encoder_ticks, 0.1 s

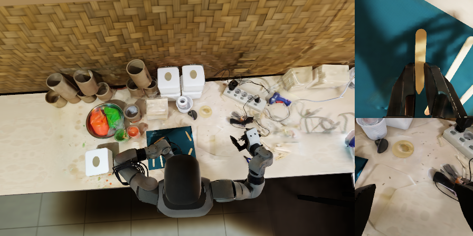R joints -9 -46 -48 -39 7 81 76, 241 -275 200, 74 33 -59, 38 -92 -4, 82. L joints -62 56 -76 -27 17 17 -75, 169 76 24, -16 -9 -98, -52 85 1, 10. Camera 45 23 1089, 30 0 -95, -3 -100 -1
1942,1523,1500,1606,2132,2969,2918,82,1338,2682,1184,1739,2245,2239,1190,10

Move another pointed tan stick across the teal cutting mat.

1942,1523,1500,1606,2132,2969,2918,82,1342,2672,1173,1761,2255,2229,1201,0
